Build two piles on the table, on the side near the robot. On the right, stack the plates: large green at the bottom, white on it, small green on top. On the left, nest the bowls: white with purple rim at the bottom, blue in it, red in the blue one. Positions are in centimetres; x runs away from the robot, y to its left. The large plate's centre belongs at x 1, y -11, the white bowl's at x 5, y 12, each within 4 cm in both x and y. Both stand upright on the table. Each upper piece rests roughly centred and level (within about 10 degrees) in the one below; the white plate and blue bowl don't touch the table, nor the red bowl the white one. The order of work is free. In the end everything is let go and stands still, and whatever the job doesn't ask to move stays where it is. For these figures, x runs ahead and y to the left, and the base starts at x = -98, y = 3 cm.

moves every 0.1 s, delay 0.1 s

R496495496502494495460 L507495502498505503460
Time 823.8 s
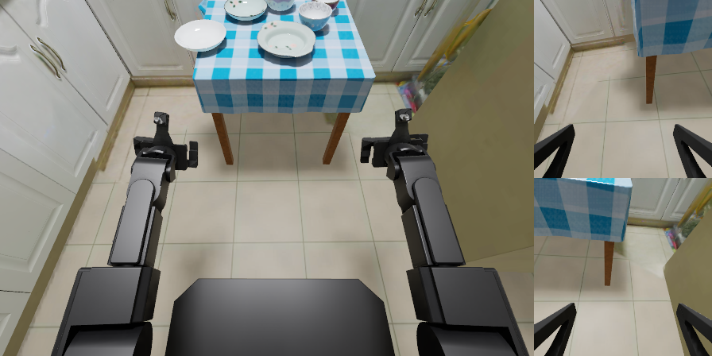C561 R579627352512551585599485496099e583605233 L436629352489554584598518501099e431605234

R490490491504488491460 L513489504496511507460
R491488486504486488460 L518481508497514509460
R491490483503486487461 L516473512498515510460
R488489485504485488477 L517473512498515510476
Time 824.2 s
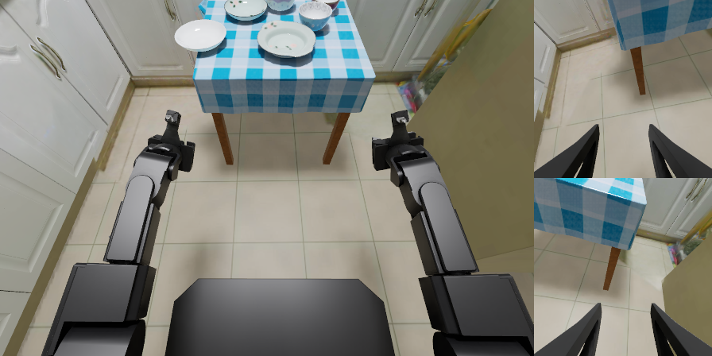C561 R575622349503545589595471512032e589604230 L444628352499562579595525482033e428604237

R487488486505485488493 L518475510498515510491
R489489485504486487500 L518477509497515510500
R487490484503485488500 L519476510497515509500
R487489485504485488500 L519475511498515509500
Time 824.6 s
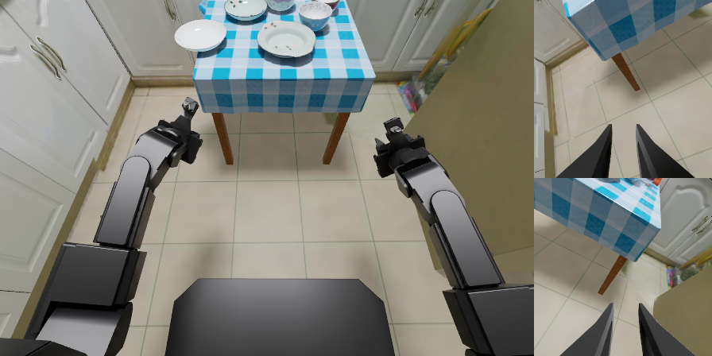C561 R571617345491539591585455528024e598600227 L452622354507568573585534460023e423600246

R488488485505486488500 L519477510498515509500
R487489484504485488500 L519479508497515509500
R486490483503485488500 L518479508496515509500
R488489485504485488500 L517479509496515509500
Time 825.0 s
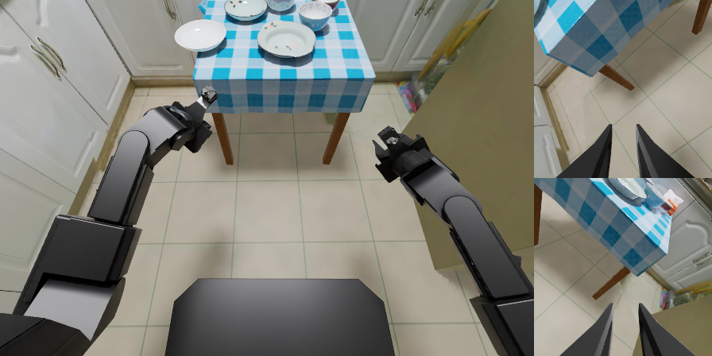C561 R567612341478536591569439540024e607594226 L461615355515575565569539440023e420595256

R487489485504485488500 L516481510497514509500
R487490484504486488500 L515485509496514509500
R487488485505485488500 L515488508494514509500
R486489485504485488500 L514487509494513510500
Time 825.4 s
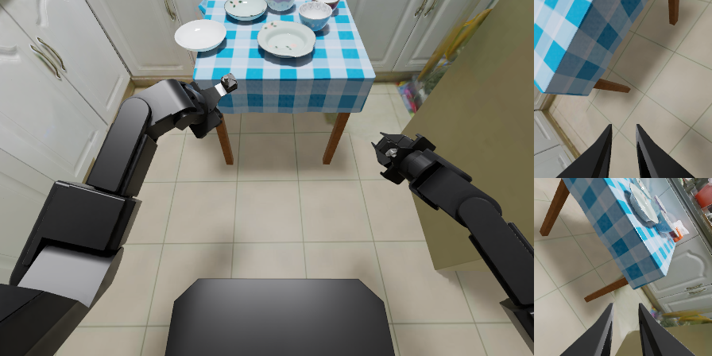C561 R562608336465534587548427548024e616588226 L470609357519581556549541423023e419589268

R487488486504485488500 L514486510495513509500
R486485487505485489500 L518487508495514508500
R487482490506485489500 L518488508494514509500
R487480491507485489500 L522487508494514508500
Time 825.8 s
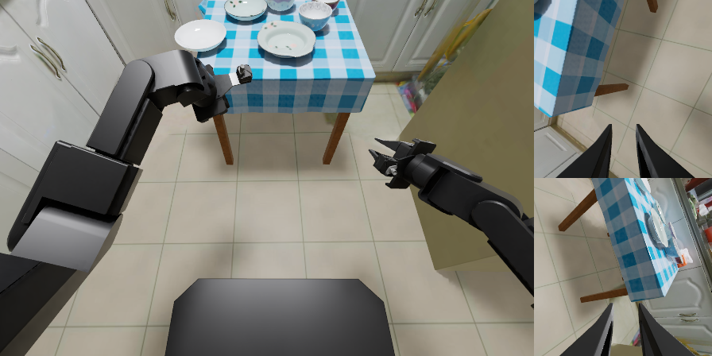C561 R558605331454537580525418552024e623581228 L475603359518587545527540412023e420580280

R487481490507485488500 L525486509494514508500
R486482489506485488500 L523488508494514508500e509466535
R486482490506485489500 L522488508494514508500e508461535
R486481490507485489500 L517488508494514511500
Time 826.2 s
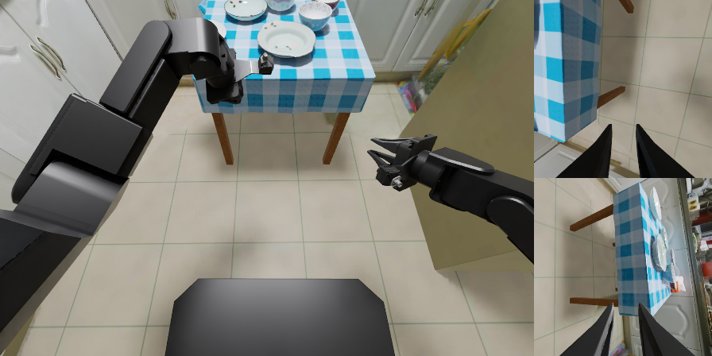C561 R554600327444540572501413549024e629574232 L485597361518592534502534406023e425569293

R487482489506485488500 L517489508494513510500
R490487493504491493500 L515495505496507505500e508468521
R491486495505492495500 L512495505496506505500e505465519
R491490492504490493500 L505495504496509508500
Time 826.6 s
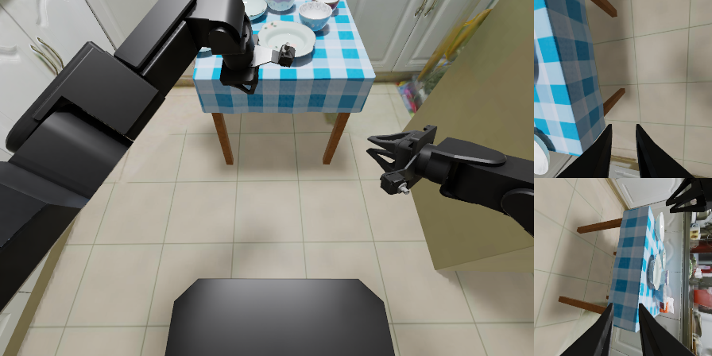C561 R551596324438543566483411543024e633568236 L493594362515596525484527405023e430557302

R492488493504491493500 L503492509497506507500
R494489497504495496500 L506496504498503504500e506473512
R494493496503495497500 L510498501498504503500e506472512
R494494495502494496500 L501496503499505506500
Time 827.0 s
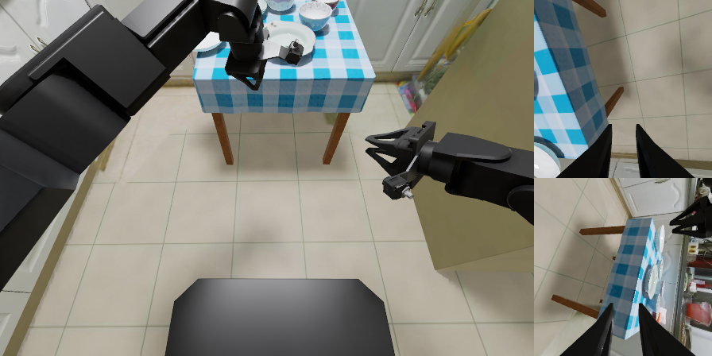C561 R549594321435546561474411538024e634565239 L495592363511597521474523406023e433547307

R495491497503495495500 L501494506499503504500
R495490497504495496500 L505496504498503503500
R494492495503494497500 L509497502498504503500e512473510
R495494496502495496500 L508495503498504503500e511469510
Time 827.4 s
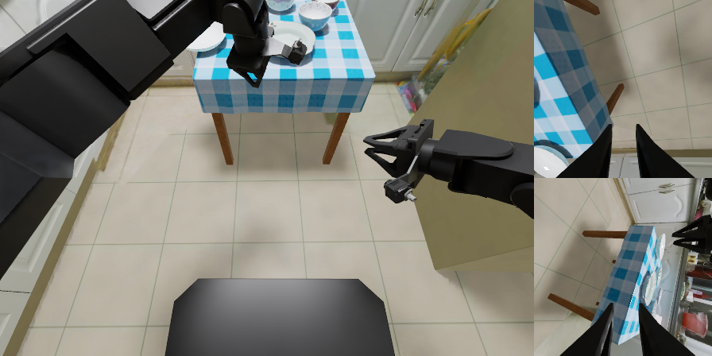C561 R548592320434548558466412534024e635563241 L497591363510598517468519407023e435540310

R496493498502497497500 L499493506500502505500
R496493499503498499500 L500497504
R498496499 L500502500
R499497499 L500502500
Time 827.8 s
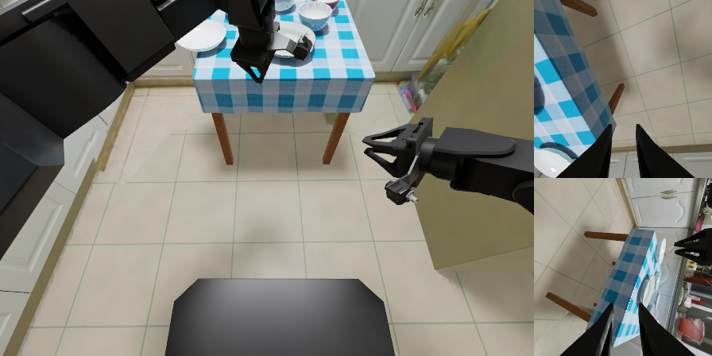C561 R547591320434549557464413533024e635562242 L497589365507598517466518408023e437535312

R499498499 L501502500
R499498499
R498498499
R499497499
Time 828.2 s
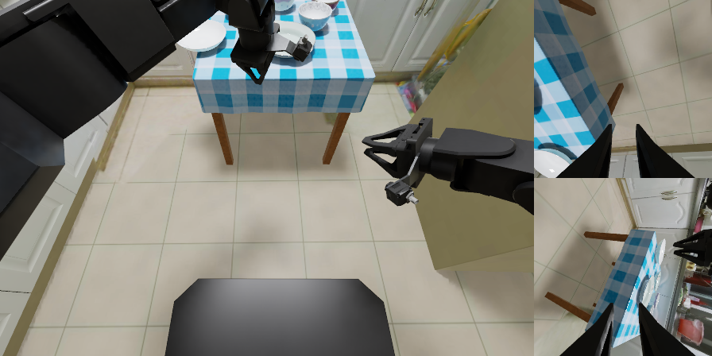C561 R547591319433549556463413532024e635562242 L497589365506598517466518408023e438535312

R500498500
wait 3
B505499501
B510499500
B515499500
B519498500
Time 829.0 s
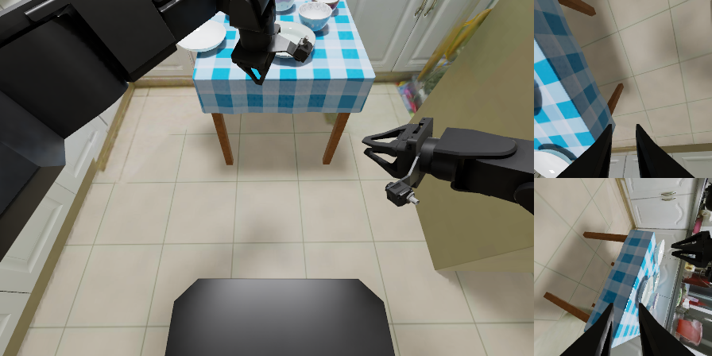C561 R546591320433549556463413532024e635562243 L497589366506598516466517408023e438535313

B520498500
B521498500
B521498500
B521498500
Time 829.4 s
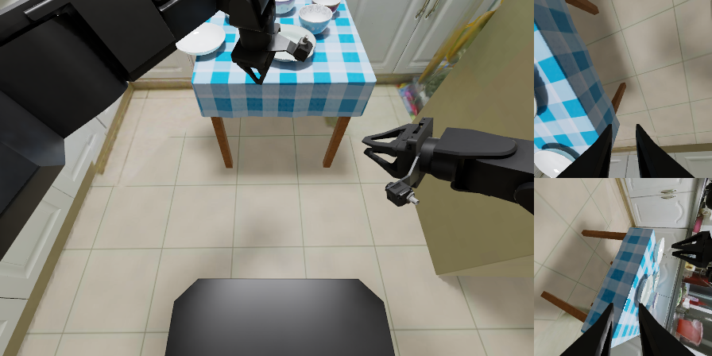C561 R549592320433548556463413531024e638563243 L500590366506598517466518408023e441536313

B521498500
B521497500
B521497500
B521497500
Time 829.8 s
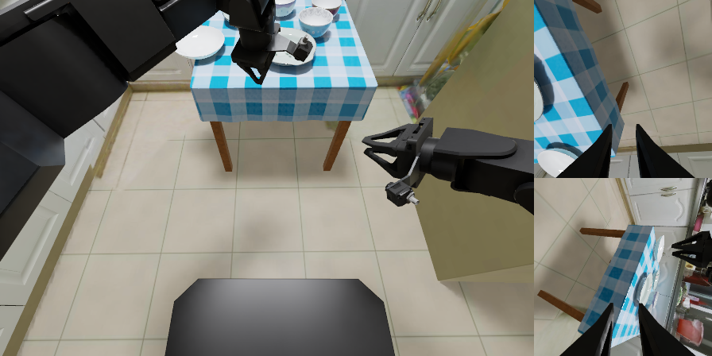C561 R549590319433548557463413532024e637561241 L500588365506598516466518408023e440534312

B521497500
B521498500
B520498500
B520498500
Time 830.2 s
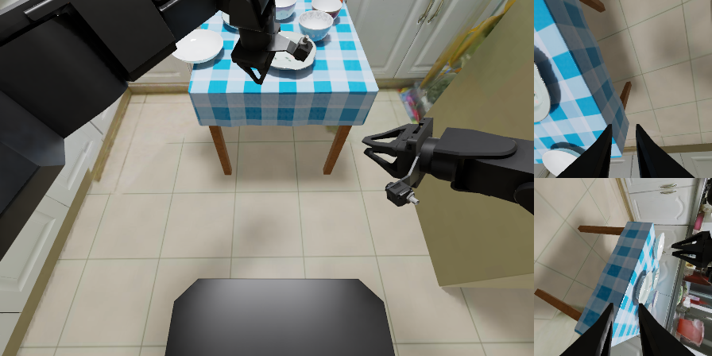C560 R549590319433548556463413531024e638561241 L500588364506598517466518408023e441534311

B520498500
B521498500
B521497500
B521497500
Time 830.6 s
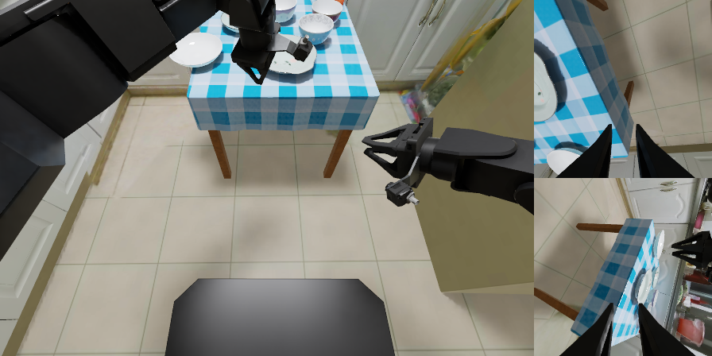C561 R550590322433548556463413531024e639561244 L501588367506598517466518408023e442533314

B521497500
B521498500
B521498500
B521498500
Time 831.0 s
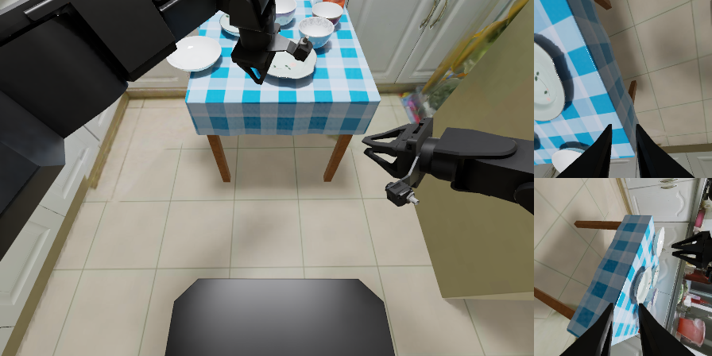C560 R543591316433548557463413532024e632562238 L494589362506598516465518408023e435535309

B521498500
B521497500
B521497500
B521497500
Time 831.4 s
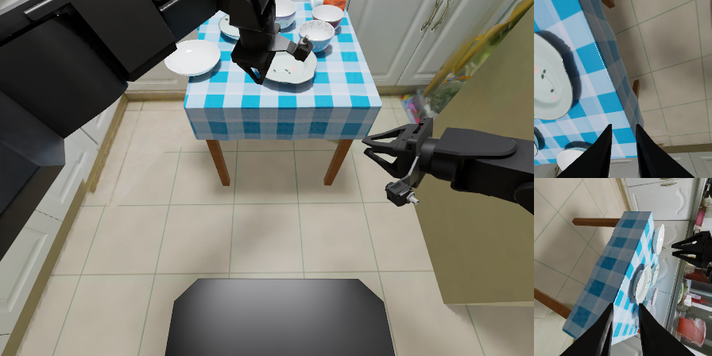C561 R546593321433548557463413532024e635564243 L497591367506598516466518408023e438537315

B521498500
B521498500
B521498500
B521498500
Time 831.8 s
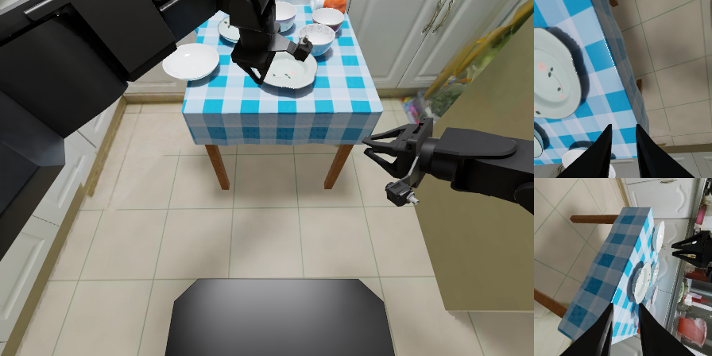C561 R547594320433548556463413531024e636565242 L498592365506598517466518408023e439538312

B521497500
B520497500
B520497500
B520497500
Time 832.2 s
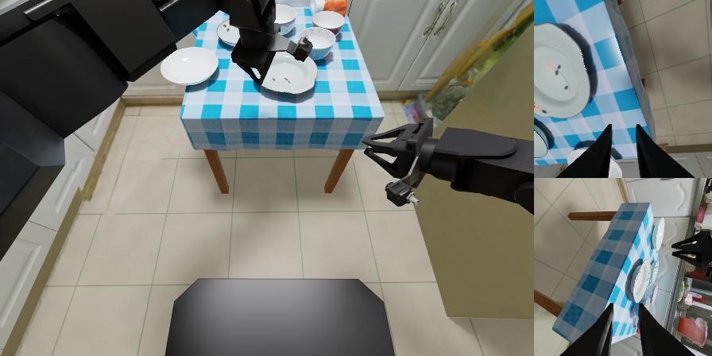C561 R546591319433548556463413531024e635562242 L497589365506598517466518408023e438534312

B521498500
B521498500
B521498500
B521498500
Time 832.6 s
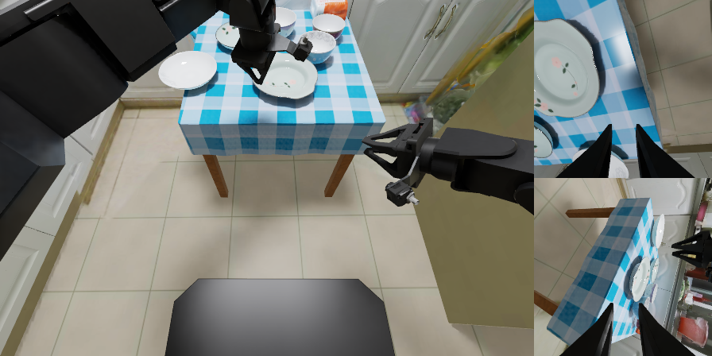C561 R549589320433548556463413531024e638560243 L499587365506598517467518407023e440532312

B521498500
B521497500
B521497500
B521497500
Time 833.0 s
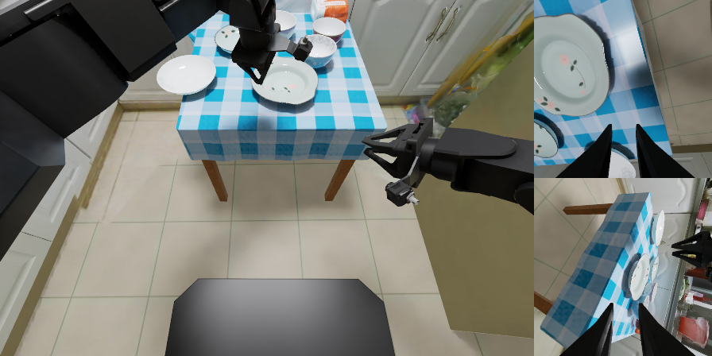C561 R548591320433548556463413531024e637562242 L499589366506598517466518408023e440535313

B521498500
B521498500
B521498500
B521498500
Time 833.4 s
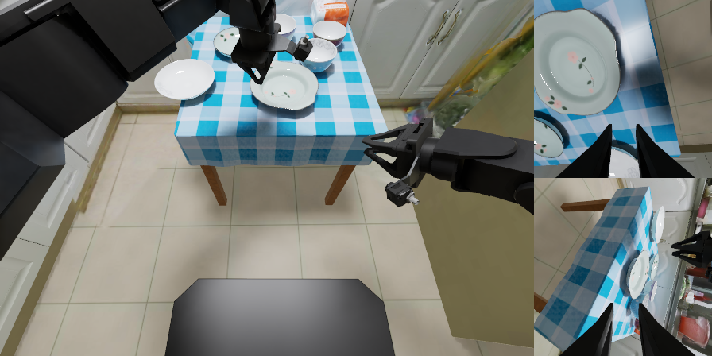C561 R547591316434548557463413532024e636562237 L498590362506598516465518408023e439535309

B521497500
B521497500
B521497500
B521497500
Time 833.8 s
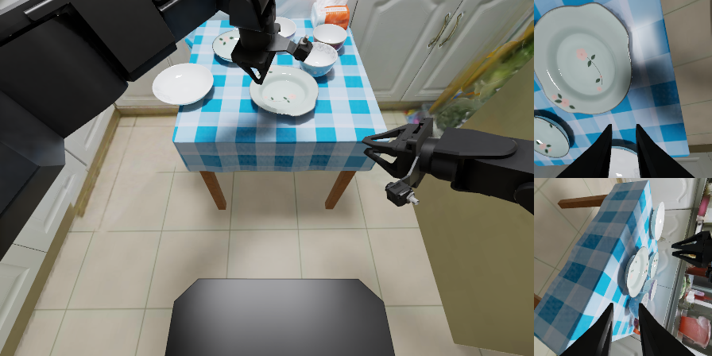C560 R547589320433548556463413531024e636560242 L498588365506598516466518408023e439533312

B520498500
B520498500
B520498500
B521498500
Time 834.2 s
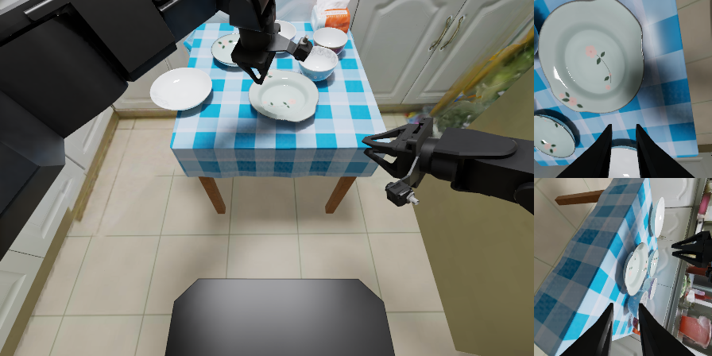C561 R547592319433548556463413531024e636563242 L497590364506598517466518407023e438535311

B521497500
B521497500
B521497500
B521498500
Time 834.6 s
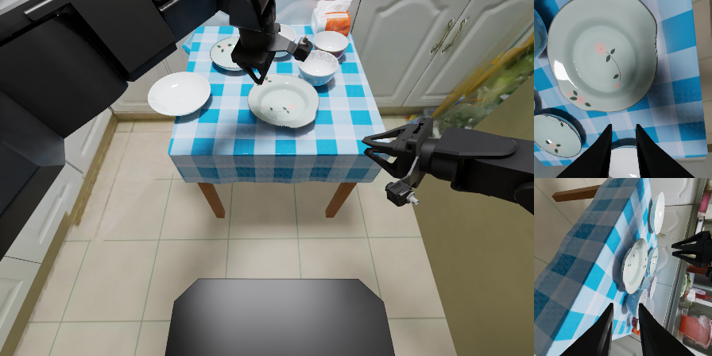C561 R548594317435548558464413532024e635565238 L499593364506598516464518408023e439538313

B521498500
B521498500
B521498500
B521497500
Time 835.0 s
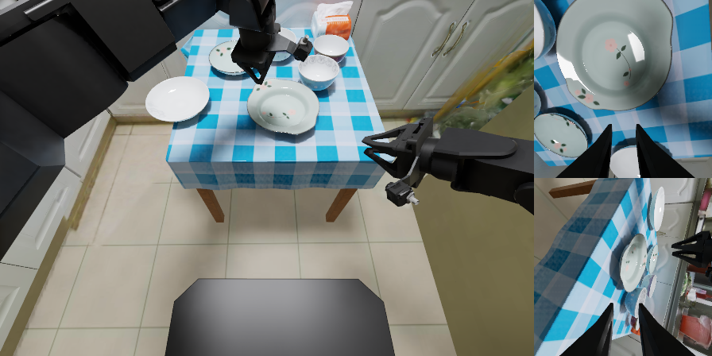C561 R549588319433548557463413531024e638560241 L499587364506598516466518408023e440532312

B521497500
B521497500
B521498500
B521498500
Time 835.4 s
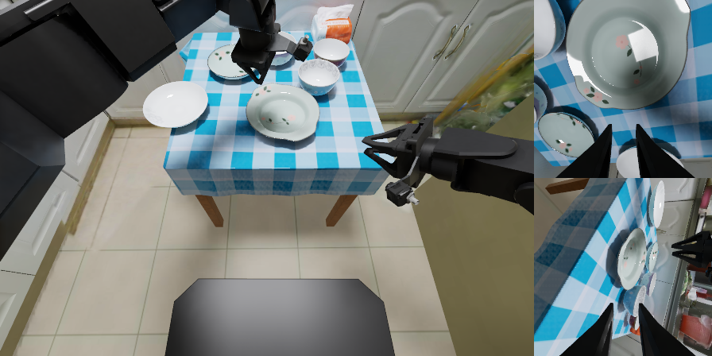C561 R549592317433548557463413532024e637563239 L500590363506598516466518408023e440535311

B521498500
B521498500
B520497500
B520497500
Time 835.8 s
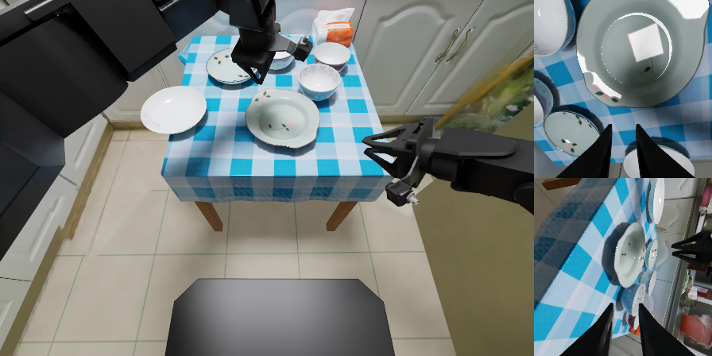C561 R545591319433548556463413531024e635562242 L495590365506598517467518407023e437535311

B520497500
B521498500
B521498500
B521498500
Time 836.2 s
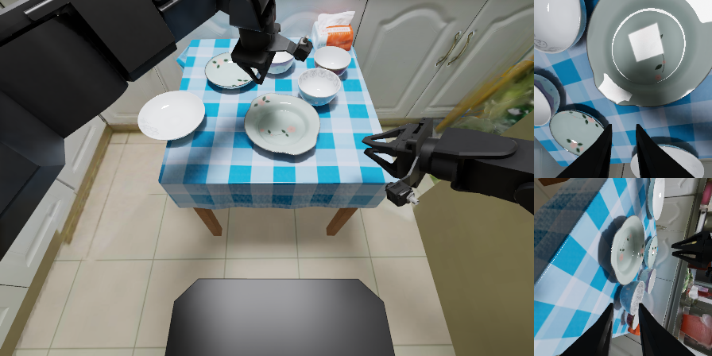C561 R545595323433548556463413531024e634566246 L495593369506598517466518408023e436538316

B521498500
B521497500
B521497500
B521497500
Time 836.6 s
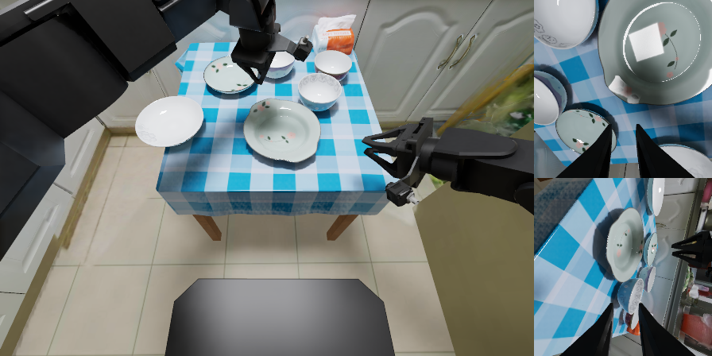C561 R545593318433548557463413532024e634564240 L496592364506598516466518408023e437537311

B521498500
B521498500
B521498500
B521498500
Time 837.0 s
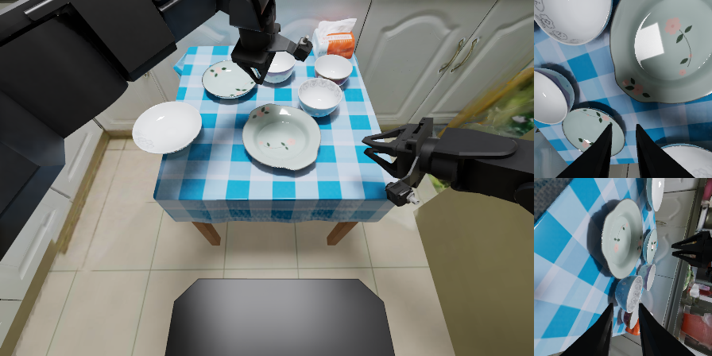C560 R547592320433548556463413531024e637564243 L497591365506598517467518407023e439536311

B521497500
B521497500
B521497500
B521497500
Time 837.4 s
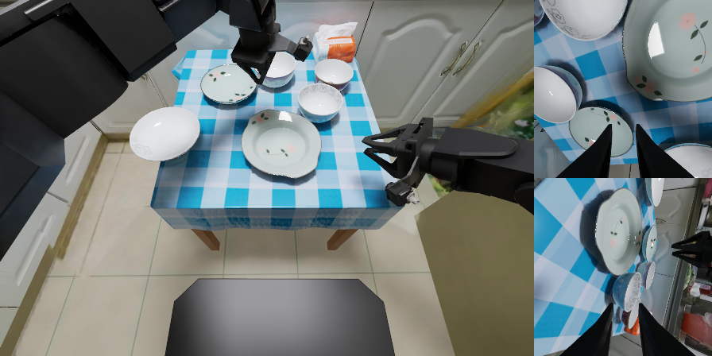C560 R547594322433548556463413531024e637566245 L497593367506598517467518407023e438538314

B521498500
B520498500
B520498500
B520498500
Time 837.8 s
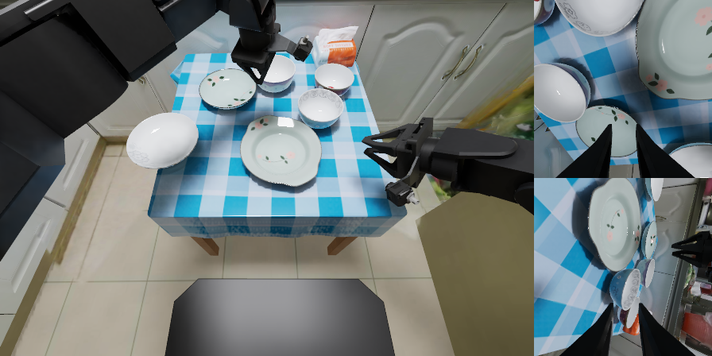C561 R545594321433548556463413531024e634565244 L496593367506598516466518408023e437538314

B521498500
B521497500
B521497500
B521497500
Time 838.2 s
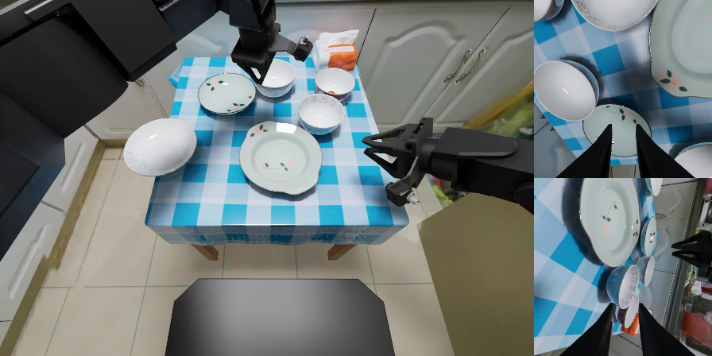C561 R545591320433548556463413531024e633562243 L495589366506598516466518408023e436534313

B521498500
B521498501
B516498501
B511498500
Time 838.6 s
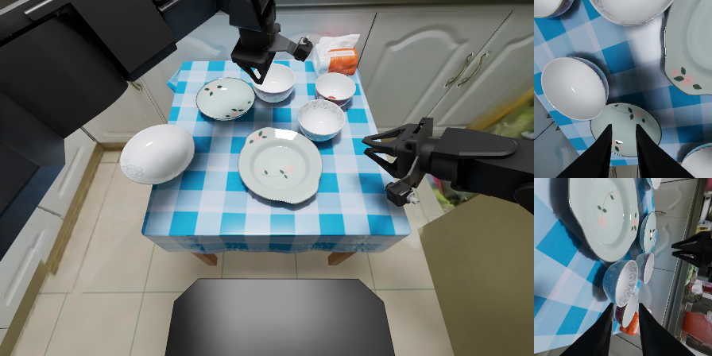C561 R544592318433548556463413531024e633563240 L495590364506598516466518408023e436535310

B506498500
hold
hold
hold
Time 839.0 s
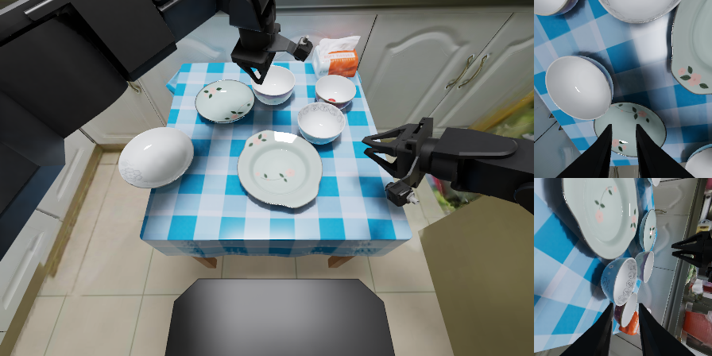C561 R546591317433548556463413531024e635562241 L497589363506598516466518408023e439535310

hold
R496505499498492498500 L501503505
R491510497497485495500 L501507511
R493513501498484493500 L501510516
R493515501497484494500 L502510517
R493516501496484494500 L501508513
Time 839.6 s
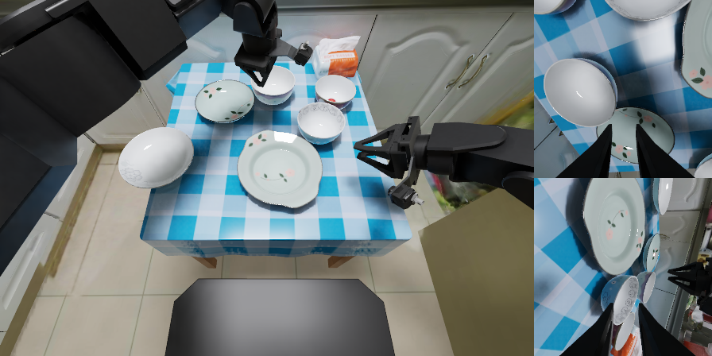C561 R542594315425555537450417523024e634559247 L498595367506599516465517408023e442534311

R492515502497485494500 L500506509501499500500e509490503
R489515502497485495500 L498506507e505490502
R487515501497485496500 L493506507502500504500
R491511503498490497500 L496505504
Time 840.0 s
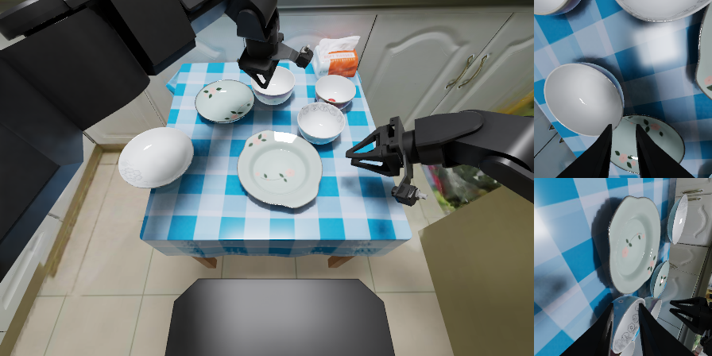C561 R539599314424563516439422512024e633558255 L499598369507598516465518408023e446533312

R493509504499497499500 L498504503
R493508502 L499503502
R491509500 L497504502
R491509499 L498504502
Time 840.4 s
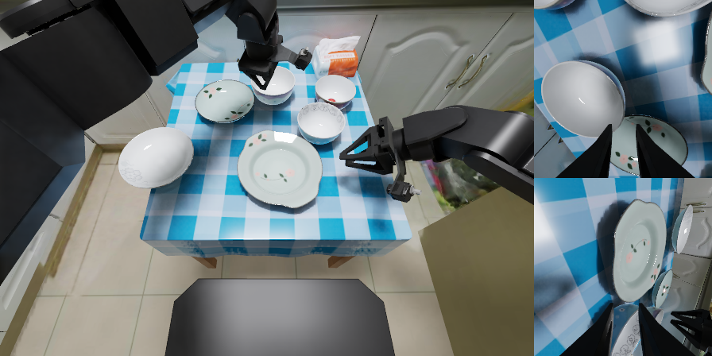C561 R538601316424564514437423511024e631558258 L499599369507598516465518408023e447532312

R491510499 L498505502
R492511499 L498505501
R493509498 L498504501e503494501
R496506498 L497503501e502494501
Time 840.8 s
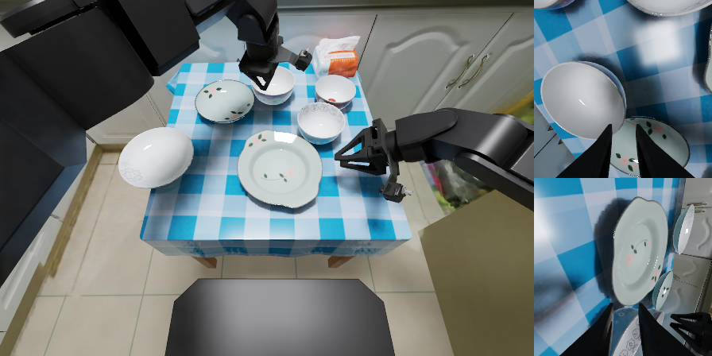C561 R536603316424563514437423511024e629560259 L499601369507598517466518408023e447532312

R497505497 L495499502
R497505497 L497496504
R497505497 L497497503
R497505497 L497498502
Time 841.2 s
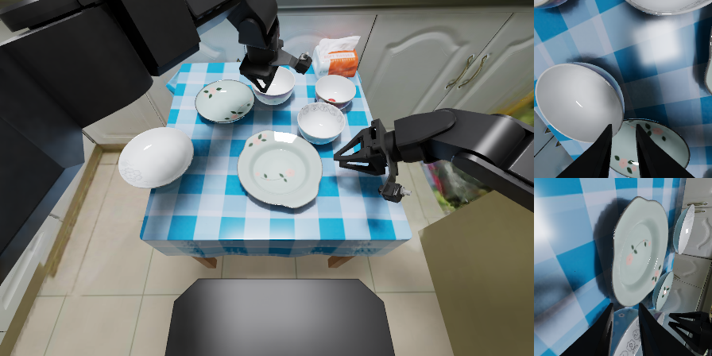C561 R536603316424563514438423511024e629560259 L499601369506598516465518408023e448531312

R497504497 L498499502
R498504497 L498499501
R499503498 L498499501
R500502499
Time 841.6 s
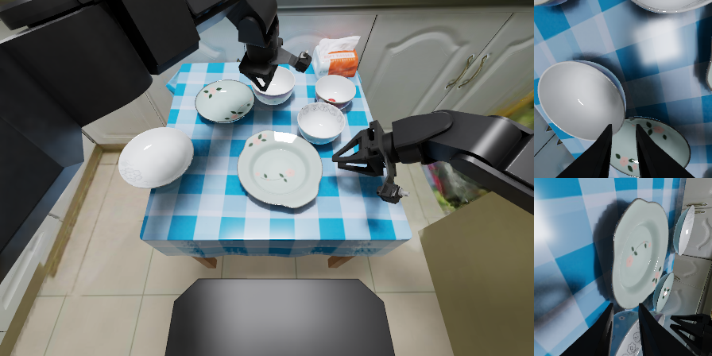C561 R535604316424563514438423511024e629561260 L499600370506598517465518408023e448531312

hold
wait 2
R493510501
R486520502
R482525500
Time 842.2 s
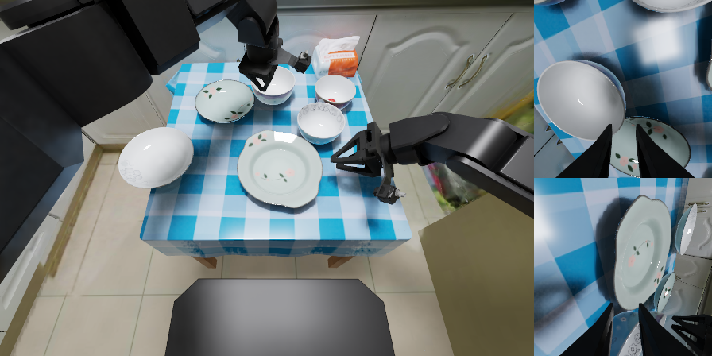C561 R533608317424563514438423510024e627563260 L499600370506598517465518408023e448531312

R483523500
R487517503
R489512503
R493507502
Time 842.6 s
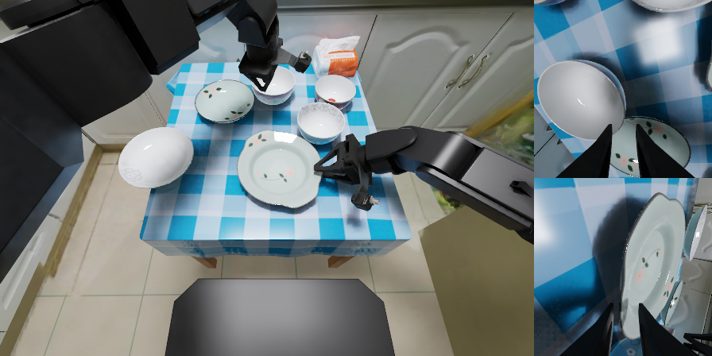C561 R527615317424563513438423511024e622568263 L499600370506598517465518408023e448531312

R496505501
R499502500
hold
R500500500499500500476
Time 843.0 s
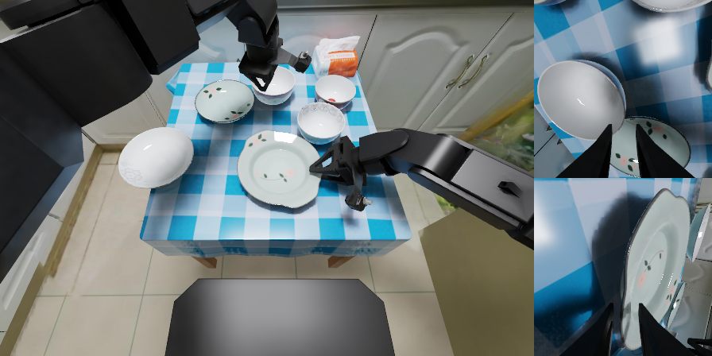C561 R526616317424563513438423511024e620569264 L499600370506598517465518408023e448531312

R500500500499500500476
R500499501500500500490
R501501500500500500492
R501501500499500500492
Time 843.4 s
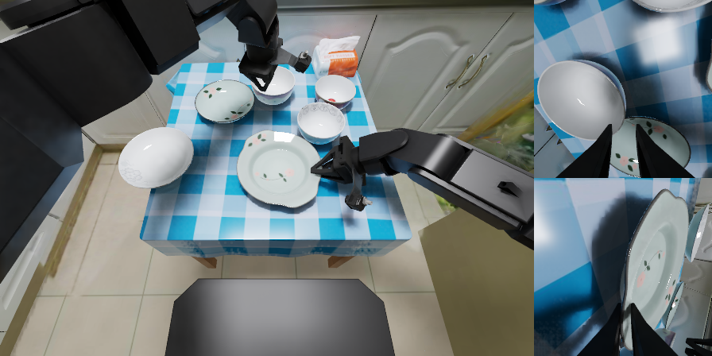C561 R525616317423563514438422511009e620569264 L499600370506598517465518408023e448531312

R501501500499500500492
hold
R501501501
R501492501
R501484501
R503468501
R502454501502498500492
R518457501504493501493
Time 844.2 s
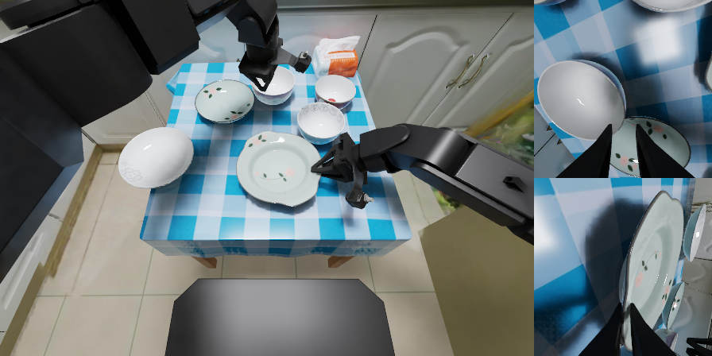C561 R525610316424565510437424515006e622566264 L499600370506598517465518408023e448531312

R531466502506490502495
R542478502504492499500
R526481506505496500500
R524480508506495500500
